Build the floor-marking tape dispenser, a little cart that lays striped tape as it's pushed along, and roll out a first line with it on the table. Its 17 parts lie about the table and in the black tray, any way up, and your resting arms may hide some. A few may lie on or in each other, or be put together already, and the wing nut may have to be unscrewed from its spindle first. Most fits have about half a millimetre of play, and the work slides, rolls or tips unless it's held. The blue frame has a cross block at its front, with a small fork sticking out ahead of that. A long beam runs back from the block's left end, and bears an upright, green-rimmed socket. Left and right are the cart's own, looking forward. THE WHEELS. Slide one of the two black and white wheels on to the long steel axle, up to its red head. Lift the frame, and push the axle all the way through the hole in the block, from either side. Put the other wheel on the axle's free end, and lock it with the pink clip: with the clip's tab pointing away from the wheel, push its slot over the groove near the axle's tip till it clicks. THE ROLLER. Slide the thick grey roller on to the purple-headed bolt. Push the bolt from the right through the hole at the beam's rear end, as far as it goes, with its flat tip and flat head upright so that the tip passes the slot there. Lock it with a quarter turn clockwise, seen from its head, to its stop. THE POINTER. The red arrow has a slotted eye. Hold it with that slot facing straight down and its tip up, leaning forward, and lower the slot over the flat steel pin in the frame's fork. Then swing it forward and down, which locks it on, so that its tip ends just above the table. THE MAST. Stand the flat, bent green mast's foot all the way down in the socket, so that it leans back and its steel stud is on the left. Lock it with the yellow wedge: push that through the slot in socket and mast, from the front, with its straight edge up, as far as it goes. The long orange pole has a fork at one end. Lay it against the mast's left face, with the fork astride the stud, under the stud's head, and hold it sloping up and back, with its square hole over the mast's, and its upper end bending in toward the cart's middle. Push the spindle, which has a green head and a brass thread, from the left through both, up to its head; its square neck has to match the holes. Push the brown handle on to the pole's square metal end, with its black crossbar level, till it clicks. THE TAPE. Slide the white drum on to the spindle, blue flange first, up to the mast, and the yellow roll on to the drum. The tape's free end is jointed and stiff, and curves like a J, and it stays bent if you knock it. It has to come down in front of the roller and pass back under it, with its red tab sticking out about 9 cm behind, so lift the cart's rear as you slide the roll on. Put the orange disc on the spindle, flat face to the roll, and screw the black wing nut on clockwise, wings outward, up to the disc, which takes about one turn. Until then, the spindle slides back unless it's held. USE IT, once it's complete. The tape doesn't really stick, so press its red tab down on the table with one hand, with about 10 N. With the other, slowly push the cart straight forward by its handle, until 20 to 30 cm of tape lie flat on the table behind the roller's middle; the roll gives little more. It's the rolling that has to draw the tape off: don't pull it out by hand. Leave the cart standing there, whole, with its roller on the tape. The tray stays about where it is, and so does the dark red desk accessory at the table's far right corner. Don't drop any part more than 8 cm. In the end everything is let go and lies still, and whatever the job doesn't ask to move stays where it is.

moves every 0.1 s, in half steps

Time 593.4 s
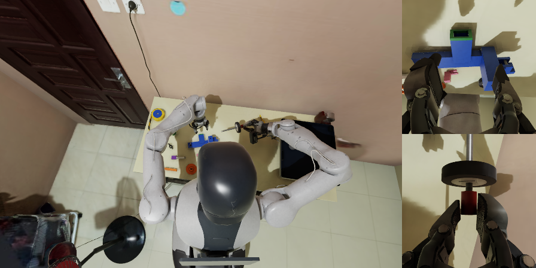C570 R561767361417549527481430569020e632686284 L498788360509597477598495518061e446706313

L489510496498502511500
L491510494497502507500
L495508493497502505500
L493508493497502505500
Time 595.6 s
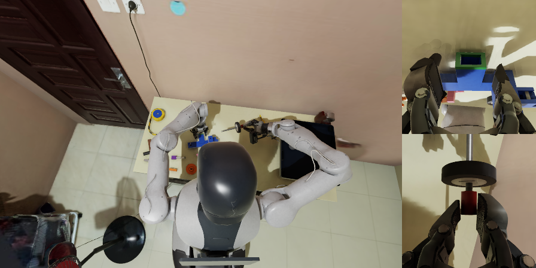C570 R561767361417549527481430569020e632686284 L496804355503596473599502517061e454709314

L499516496
L500514498
L500508500500502502460
L500504500500502502460e510496500
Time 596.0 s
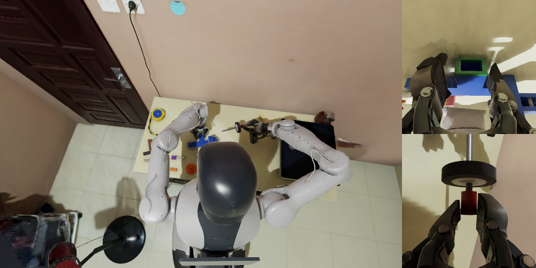C570 R561767361417549527481430569020e632686284 L496806355502596473599502516044e455710314

L500500500500500500460
L498500502500500500462
L500500500500500500462
L500500500500500500462
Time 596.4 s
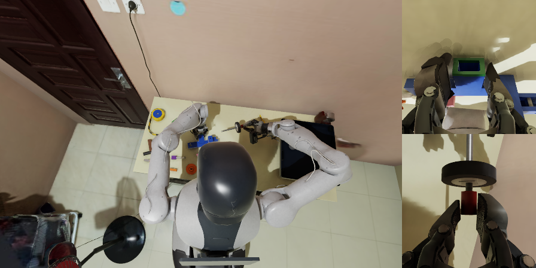C570 R561767361417549527481430569020e632686284 L496806355502596473599502516039e455709314

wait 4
L500470500
L500440502
L501444506
L499446506509506494490
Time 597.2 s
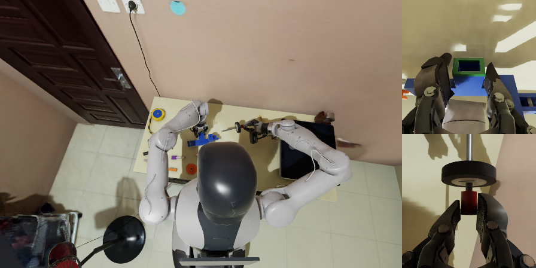C570 R561767361417549527481430569020e632686284 L496798355502597474599502515039e452703314

L496436503516512489490
L497444505513510491490
L496450503516512489490
L496448503523520483490
